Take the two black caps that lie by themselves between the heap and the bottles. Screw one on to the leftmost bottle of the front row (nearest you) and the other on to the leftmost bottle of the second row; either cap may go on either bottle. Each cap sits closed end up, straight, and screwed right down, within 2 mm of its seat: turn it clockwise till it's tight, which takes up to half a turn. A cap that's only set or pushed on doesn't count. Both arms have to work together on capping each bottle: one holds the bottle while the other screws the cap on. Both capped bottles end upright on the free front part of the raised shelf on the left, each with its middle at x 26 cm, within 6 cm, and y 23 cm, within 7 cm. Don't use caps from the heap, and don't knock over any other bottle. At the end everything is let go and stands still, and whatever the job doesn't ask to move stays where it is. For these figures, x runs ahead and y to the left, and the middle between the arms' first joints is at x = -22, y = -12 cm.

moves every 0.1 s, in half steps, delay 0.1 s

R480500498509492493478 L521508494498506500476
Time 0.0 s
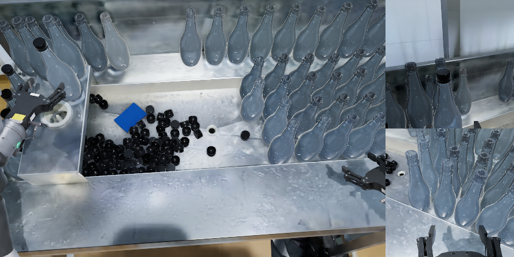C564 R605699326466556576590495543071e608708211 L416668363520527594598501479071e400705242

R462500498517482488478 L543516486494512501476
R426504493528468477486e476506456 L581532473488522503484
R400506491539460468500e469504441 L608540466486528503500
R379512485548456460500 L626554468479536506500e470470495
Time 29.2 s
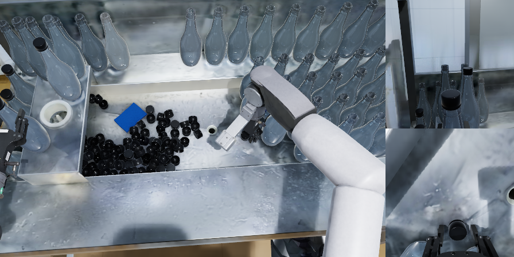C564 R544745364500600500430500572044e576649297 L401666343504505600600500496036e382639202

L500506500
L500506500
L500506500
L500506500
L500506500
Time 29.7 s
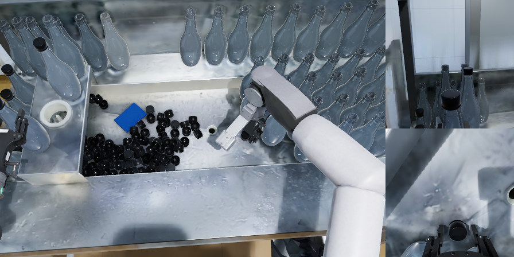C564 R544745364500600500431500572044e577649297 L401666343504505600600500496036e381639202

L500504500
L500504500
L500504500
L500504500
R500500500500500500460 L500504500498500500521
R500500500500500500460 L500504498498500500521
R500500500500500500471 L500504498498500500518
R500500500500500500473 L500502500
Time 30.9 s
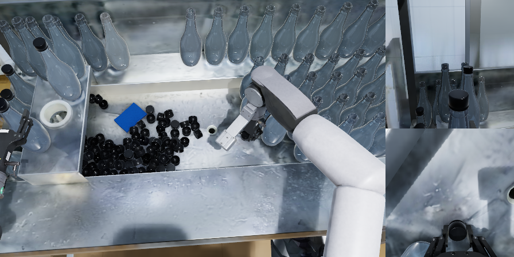C564 R544745364500600500431500572029e577649297 L401667343504506600600500496055e382638202

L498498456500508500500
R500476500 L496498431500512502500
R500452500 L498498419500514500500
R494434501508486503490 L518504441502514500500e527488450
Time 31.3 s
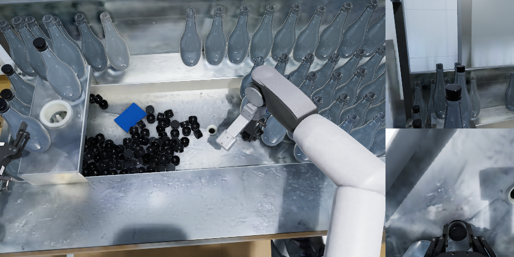C564 R545743363500600499431501572029e578648296 L402666333512505599599500488055e386632195

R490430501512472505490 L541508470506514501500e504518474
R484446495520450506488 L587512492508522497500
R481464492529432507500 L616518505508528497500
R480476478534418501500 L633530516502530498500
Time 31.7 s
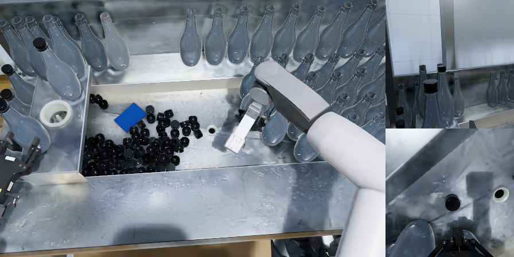C564 R542732363496599511413491549000e585640292 L414667327525501597597501475055e387634192

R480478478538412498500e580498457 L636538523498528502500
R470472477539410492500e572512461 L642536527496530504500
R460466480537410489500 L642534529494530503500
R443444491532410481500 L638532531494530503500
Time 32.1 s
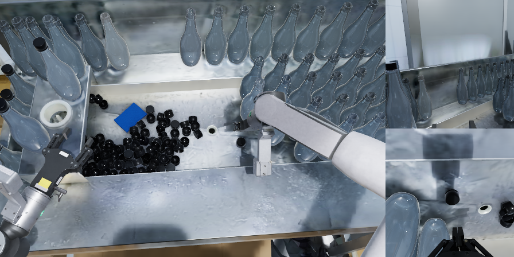C564 R538727361487593534402493483000e597637285 L441675332544504590590503456055e380646205

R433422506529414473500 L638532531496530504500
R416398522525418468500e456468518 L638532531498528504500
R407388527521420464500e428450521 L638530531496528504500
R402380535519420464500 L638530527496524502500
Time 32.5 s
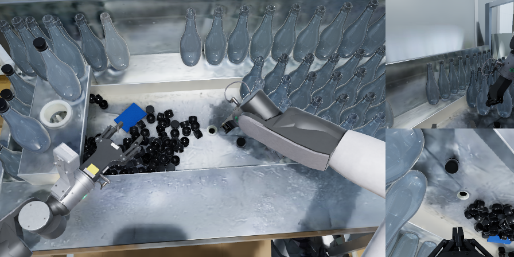C564 R524712362482589541433520428000e593632285 L469683338561510578578505438055e378666225

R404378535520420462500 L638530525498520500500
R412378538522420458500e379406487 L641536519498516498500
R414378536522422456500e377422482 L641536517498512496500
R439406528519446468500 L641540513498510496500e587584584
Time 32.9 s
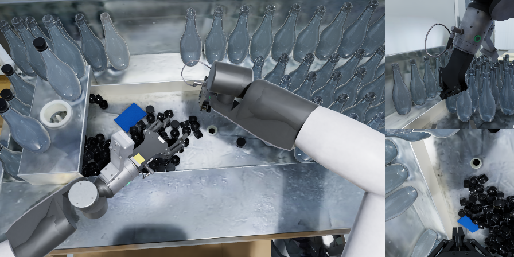C564 R506690369481589541490540409000e574618286 L497690344570512570570504429055e388684246

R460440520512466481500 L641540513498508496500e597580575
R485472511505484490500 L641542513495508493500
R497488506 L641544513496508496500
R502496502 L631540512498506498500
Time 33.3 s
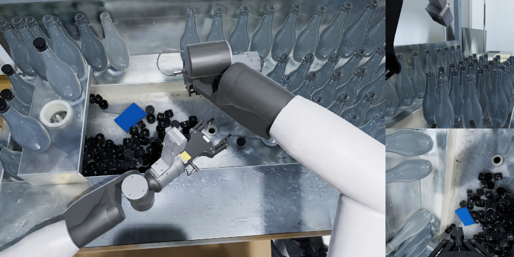C564 R498680372482588543515546413000e563613284 L525698347574511566566502425055e407698261

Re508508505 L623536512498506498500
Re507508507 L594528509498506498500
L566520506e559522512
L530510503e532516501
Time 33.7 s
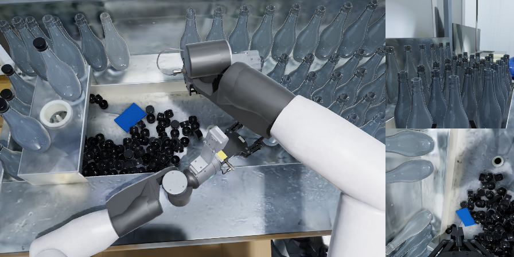C564 R498679372483588544516547413000e564614285 L546705349577510563563500423055e424703270

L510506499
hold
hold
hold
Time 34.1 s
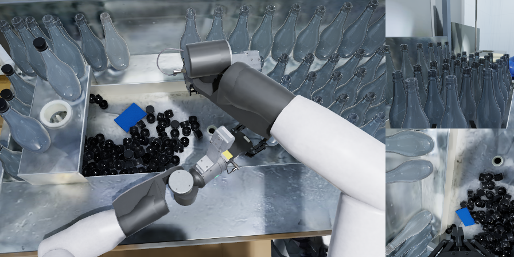C564 R498679372483588544515546413000e564614285 L549706350577511563563500423055e426705269

hold
R500500500500500500540 L485498487
R500500500500500500540 L472496475
R500500500500500500534 L441492462
R500500500500500500514 L418488454
L393476466500496500500
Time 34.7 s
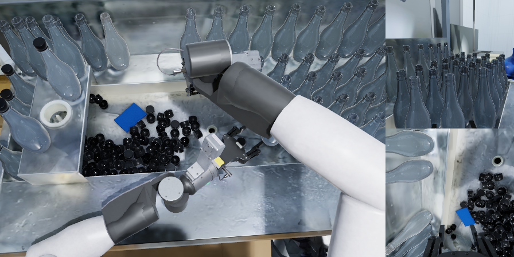C564 R498679372483588544515546413042e564614285 L541704344577510563563500422055e418704265

L380468477
R505518494500510504500 L375462488500494500500
R507536489497518510500 L372460494500492500500e416460428
R510572477492528517500 L372460494500494502500e423454424
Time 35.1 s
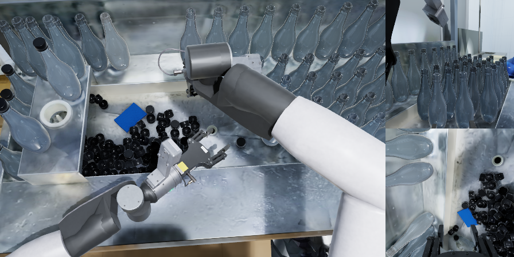C564 R499681372483588545509547412044e566616286 L517697340575510565565499424055e400697253

R517596471490540523500 L372462496500494502500
R522620462485550527500 L382464499502492502500
R524628458483554531500 L392468498502494502500
R536618457475562532500 L420476497
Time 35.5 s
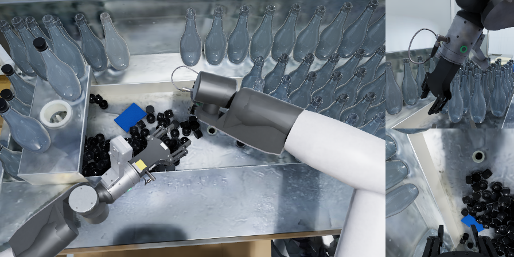C564 R503700367482587546472541413044e576627290 L493689339573510568568499427055e386687239

R550600462467572531500 L442484501500496502500
R561572474463578527500e526536500 L472494497
R574556479458586524500e513490493 L492498499
R593538493458598516500
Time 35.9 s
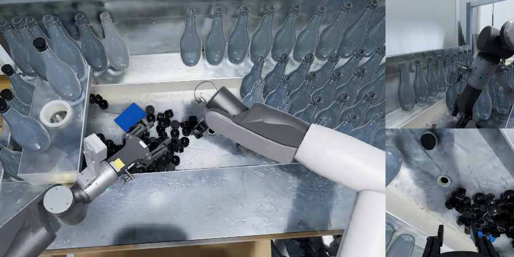C564 R510717360483592535430513430044e585643293 L483686339572510569569500428055e382679233

R601532497457606512500
R603530496457610508500
R603530494460612502500
R595526495466602497500
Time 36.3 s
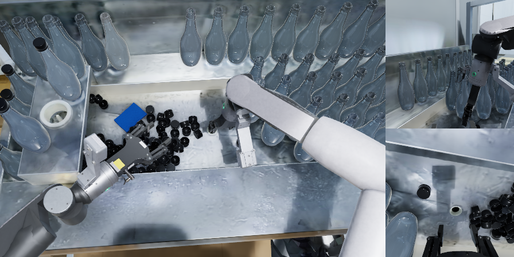C564 R525723358491598517401493486044e585639292 L483686339572511569569500428055e382679233

R581524496472584493500
R552518499482554494500
R534516497488536495500
R516508498494518495500
